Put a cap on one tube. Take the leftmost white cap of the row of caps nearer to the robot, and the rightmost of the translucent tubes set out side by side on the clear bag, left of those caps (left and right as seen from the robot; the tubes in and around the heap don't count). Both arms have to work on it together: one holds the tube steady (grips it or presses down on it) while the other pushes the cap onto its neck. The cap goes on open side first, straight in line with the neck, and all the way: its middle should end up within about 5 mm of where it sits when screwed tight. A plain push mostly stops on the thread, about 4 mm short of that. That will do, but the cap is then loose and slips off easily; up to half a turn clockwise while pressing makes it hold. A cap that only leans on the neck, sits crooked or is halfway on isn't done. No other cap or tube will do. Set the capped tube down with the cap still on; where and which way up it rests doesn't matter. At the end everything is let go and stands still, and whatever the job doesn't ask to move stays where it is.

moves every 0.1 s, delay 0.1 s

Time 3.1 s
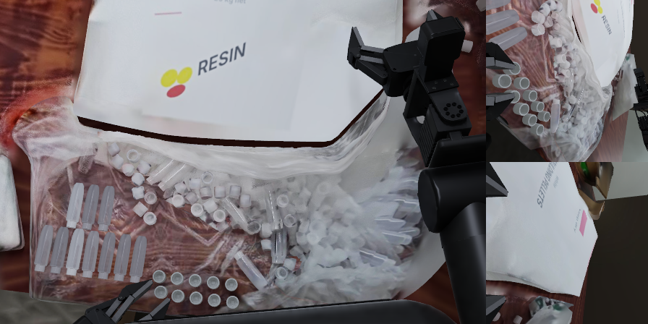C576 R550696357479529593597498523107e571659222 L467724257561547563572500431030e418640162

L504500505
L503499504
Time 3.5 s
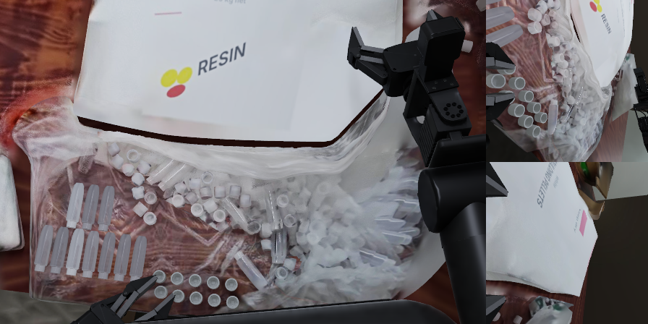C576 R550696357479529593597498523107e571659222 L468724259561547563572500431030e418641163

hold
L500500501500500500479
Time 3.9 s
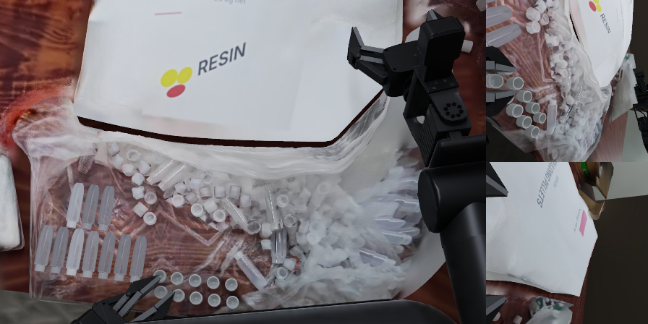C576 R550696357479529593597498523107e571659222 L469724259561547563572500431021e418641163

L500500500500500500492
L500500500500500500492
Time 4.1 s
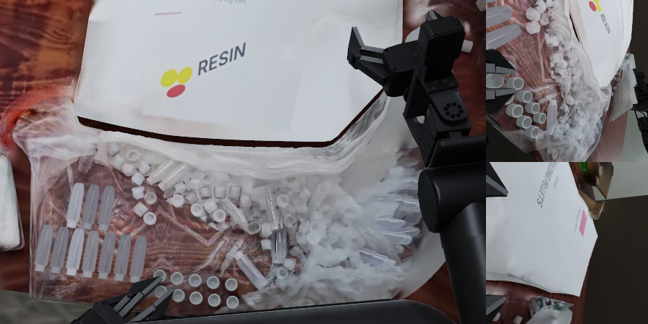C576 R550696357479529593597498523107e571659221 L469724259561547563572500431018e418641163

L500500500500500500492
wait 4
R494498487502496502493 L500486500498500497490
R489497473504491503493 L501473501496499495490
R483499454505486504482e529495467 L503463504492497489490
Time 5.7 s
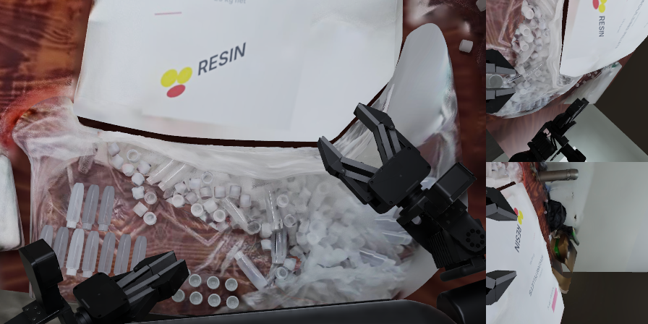C576 R528687309431499572572503569060e587653197 L478696266577532555560434454018e417639162

R466495443506484505488 L509476517488495481490
R464494445506486505484 L509477517487495481490
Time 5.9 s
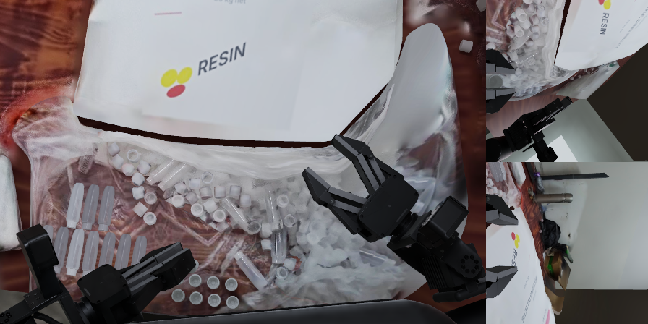C576 R521686298423494564564503577049e587652194 L480691269580526554550422463018e419642164

R462493447505487505489 L510477516486495481490
R456491450503489504488 L510478517487495481490
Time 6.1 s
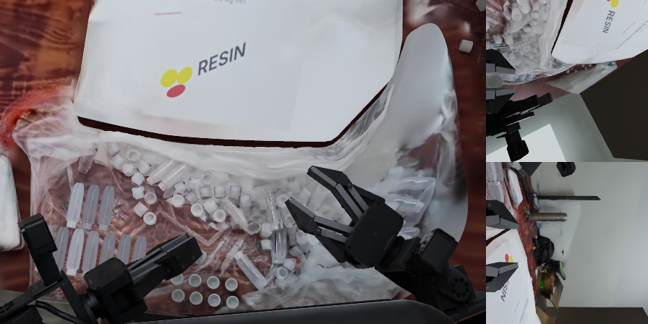C576 R514684287418488556556501583040e586652192 L483686272582520554540412473018e422644166

R453490454503490504493 L510479517487495480490
R462491468502494503495e495500494 L506485514490496485490e504508511
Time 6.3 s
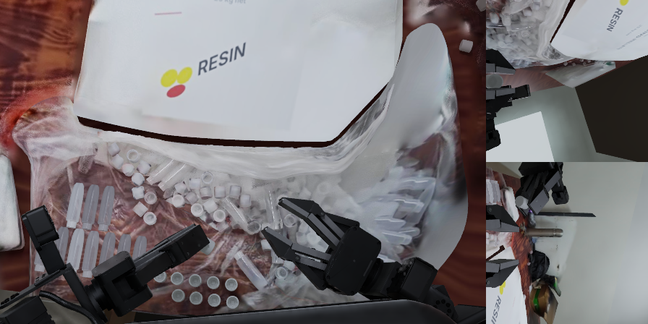C576 R505683277414485549549500587034e584652189 L485682274582514555527405483018e425647168

R472494481e499500498 L503490510494497490490e496503508
R487496492 L502497503497500496490
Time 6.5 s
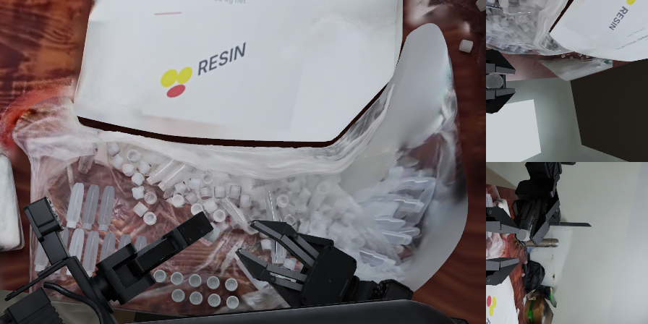C576 R498681272413483546547500588031e582652188 L486678277582509557517402490018e426649170

R495498496
hold
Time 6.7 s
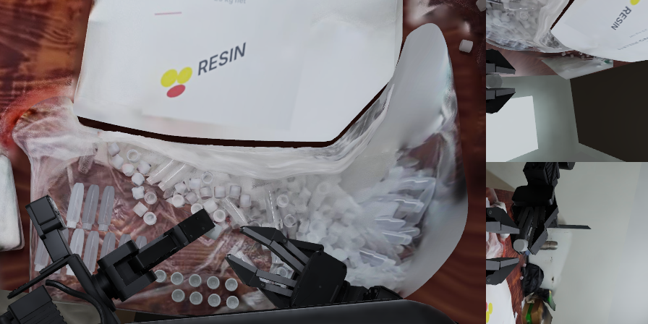C576 R496680270413483545546499589031e583652188 L487678278582508557515402492018e425649170

hold
hold
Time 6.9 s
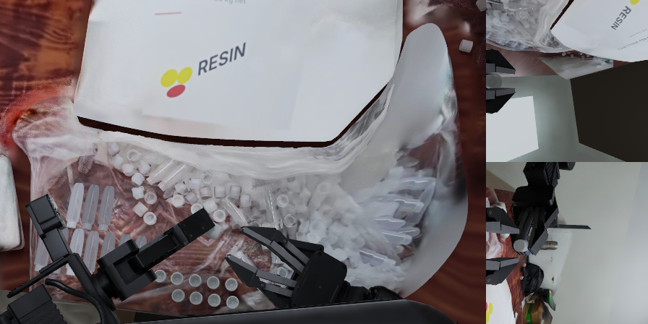C576 R496680270413483545546499589031e583652188 L487678278582508557515402492018e425649171

hold
R494499503
R490498506
R488496507
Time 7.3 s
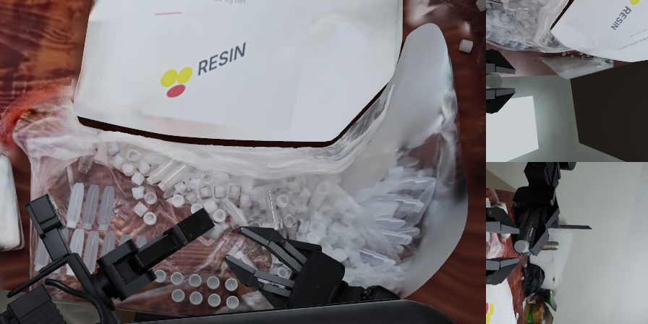C576 R495681271412483545546500589031e582652188 L487678278582508557515402492018e425649171

R491497506
R492497505e504503510
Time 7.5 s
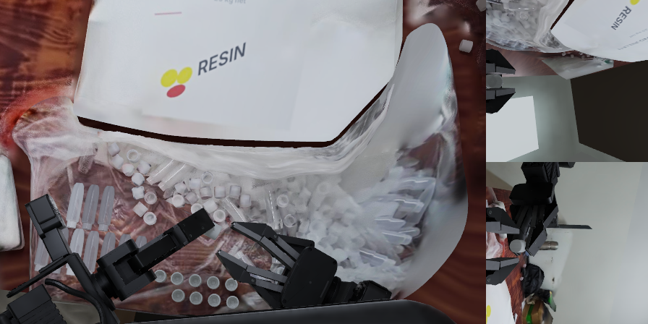C576 R492680272412483545546500589031e581653189 L487678278582508557515402492018e425649171

R493498505e506502511
R493498503
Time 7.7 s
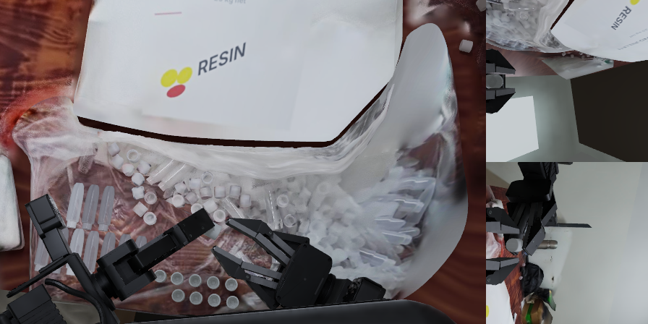C576 R491679273413483546547500588031e581653190 L487678278582508557515402492018e425649171

R494498503
R495499503
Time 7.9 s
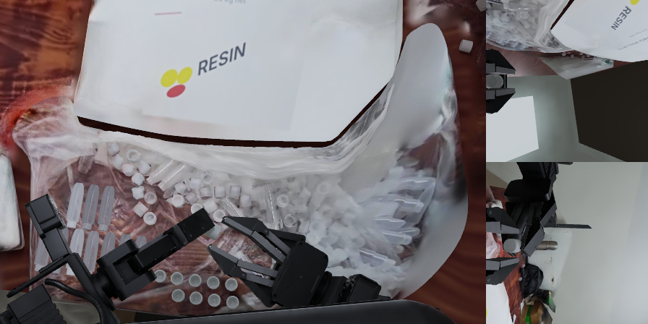C576 R490679273412483545546500589031e582653192 L487678278582508557515402492018e425649171

R495498503
R497499502e503501507
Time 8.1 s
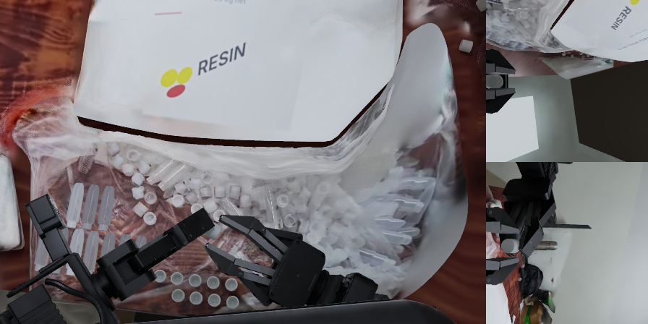C576 R489679274412483545546500589031e582654192 L487678278582508557515402492018e425649171

R499499501e504501506
R500499500500499500478
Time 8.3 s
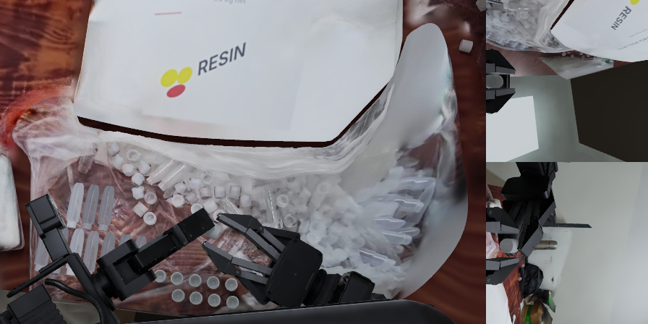C576 R489679274413483546546500589031e582654193 L487678278582508557515402492018e425649171

R500499501500500501478
R499500501500500500485
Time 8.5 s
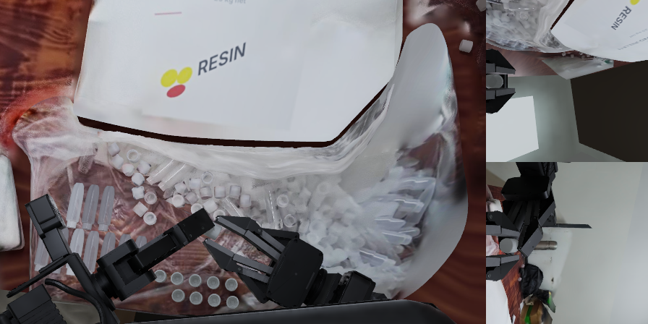C576 R489679274413483545546500589021e583654193 L487678278582508557515402492018e425649171

R500500501500500500491
R500500500500500500491
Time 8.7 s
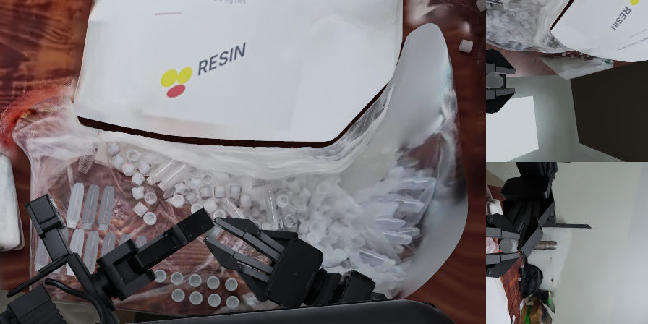C576 R489679274413483545546500589018e582654193 L487678278582508557515402492018e425649171

R500500500500500500491
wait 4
L500500500500500500514
L500500500500500500510
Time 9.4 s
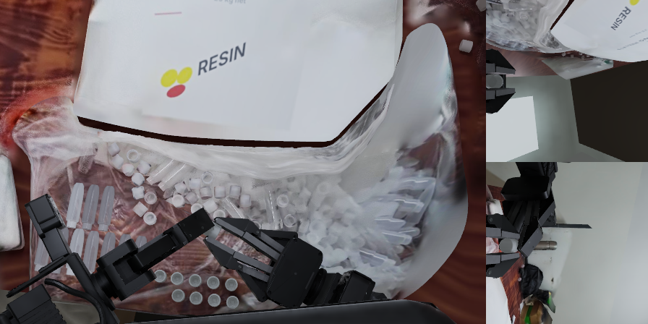C576 R489679274413483545546500589018e582654193 L487678278582508557515402492019e425649171

L500500500500500500507
hold
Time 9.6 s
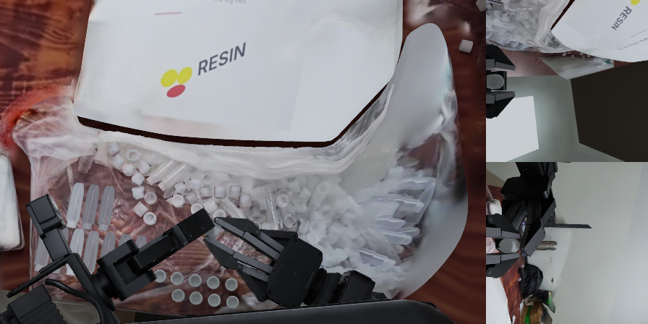C576 R489679274413483545546500589018e582654193 L487678278582508557515401492027e425649171

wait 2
L487502498500500504500
L474504496500500508500
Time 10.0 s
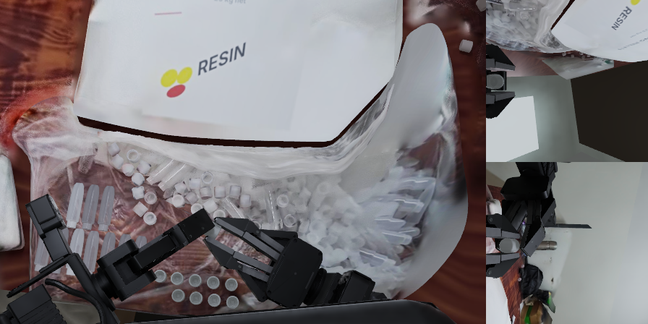C576 R489679274413483545546500589018e582654193 L486678277582509557516402492027e424648170

R502501499506506492490 L467513493499500517500
R504502497512513484490 L469520490498501523500
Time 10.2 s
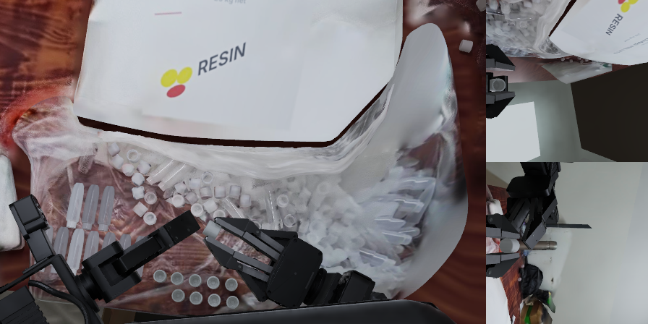C576 R489679274413484546547497588018e583653192 L481680277581515557524403492027e421647169

R507502496513515482490 L475522489498502525500
R508502496513515482490e503488475 L479523489498502526500
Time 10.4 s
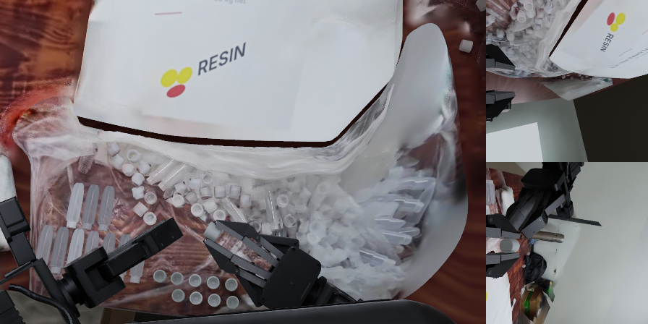C576 R489680273416490553554482582018e583652188 L475684275578530556540409493027e418644168

R508501497513516482490e503488477 L483522489499502525500
R507501495513515482490 L484522489499502525500
